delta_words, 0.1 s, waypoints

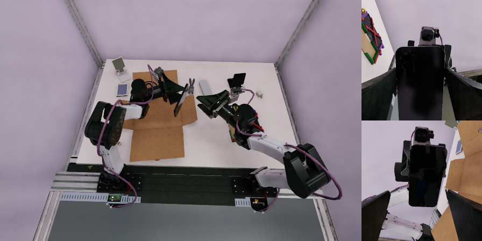R 90 683 483, -69 -8 72, 13 96 24, 85. L 9 697 542, 96 -9 27, -5 -99 -16, 72. Camera 930, 0 87 49, 100 0 0

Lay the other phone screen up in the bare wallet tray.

R left 14 down 3 near 8 tipnear 1 ccw 2 tipleft 2 open 1 L left 6 up 21 near 2 tipaway 3 tipright 1 close 41
